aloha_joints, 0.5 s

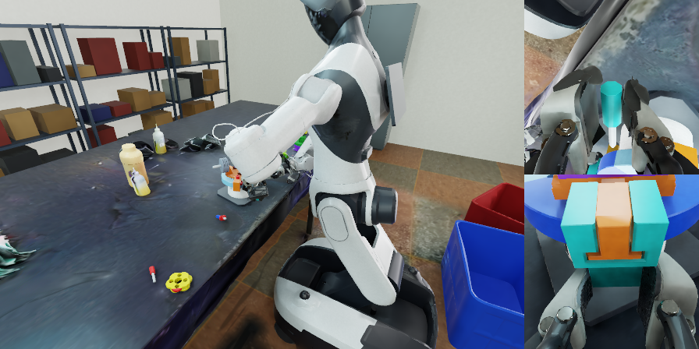R joints -47 -49 -11 -93 -42 18 -30, 324 23 67, 57 81 -14, 82 -58 -1, 34. L joints 67 -17 -43 -129 -159 5 72, 203 244 106, -14 -18 -97, 77 60 -22, 14. Camera -279 985 684, 46 -75 -47, -85 -53 0
[1.164, -0.304, -0.745, -2.244, -2.780, 0.081, 1.252, 0.12, -0.820, -0.851, -0.201, -1.631, -0.729, 0.307, -0.516, 0.29]

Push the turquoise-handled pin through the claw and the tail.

[1.077, -0.547, -0.739, -2.218, -2.870, -0.155, 1.398, 0.00, -0.820, -0.851, -0.201, -1.631, -0.729, 0.307, -0.516, 0.00]
